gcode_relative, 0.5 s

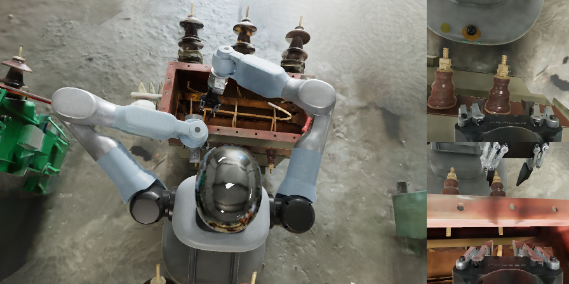R 395 88 650, -42 24 -88, 10 97 22, 33. L 262 114 621, 11 3 -99, -8 100 2, 63. Camera -42 33 1701, 30 1 -95, 7 -100 2

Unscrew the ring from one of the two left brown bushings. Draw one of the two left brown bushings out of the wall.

T1 G91 G1 X-1.2 Y5.2 Z-7.8 A-1.6 B-0.3 C2.8 S31.8
T2 G91 G1 X-0.4 Y-3.7 Z-3.5 A1.7 B-1.2 C-3.3 S62.4
